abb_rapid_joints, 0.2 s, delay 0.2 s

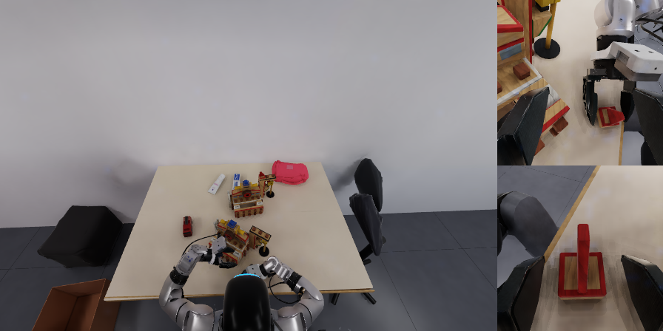R joints -40 -45 48 -7 20 6 68, 165 11 18, -37 78 -50, 90 43 0, 57. L joints -40 51 -3 -27 -50 70 -53, 234 57 138, 10 -87 -48, -92 -26 29, 63. Camera -61 -8 1004, 70 1 -72, 2 -100 1
T_ROB_R: MoveAbsJ [-39.9,-44.7,47.6,-6.9,20.4,6.2,67.7], vmax, fine, tool0;
T_ROB_R: g_MoveTo 57.3;
T_ROB_L: MoveAbsJ [-39.7,51.4,-2.9,-26.9,-49.6,70.3,-52.7], vmax, fine, tool0;
T_ROB_L: g_MoveTo 63.1;

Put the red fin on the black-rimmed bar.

T_ROB_R: MoveAbsJ [-39.8,-44.4,47.8,-6.9,20.1,6.3,67.5], vmax, fine, tool0;
T_ROB_R: g_MoveTo 15.9;
T_ROB_L: g_MoveTo 64.1;
